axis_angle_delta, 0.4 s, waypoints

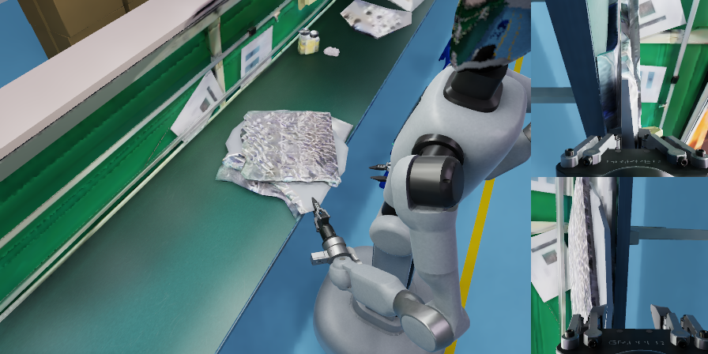R 154 -224 36, 94 10 -34, -34 -3 -94, 49. L 297 11 29, 72 -69 -1, 0 -1 100, 15. Camera 47 786 1119, 32 -55 -77, -86 -50 0

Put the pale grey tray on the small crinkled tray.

right position: 0.0 0.0 0.0; rotation: -0.36 -0.87 0.33 0.7; gripper: 5.0
left position: 0.1 -0.2 0.6; rotation: 0.68 0.73 0.00 9.8; gripper: 4.0
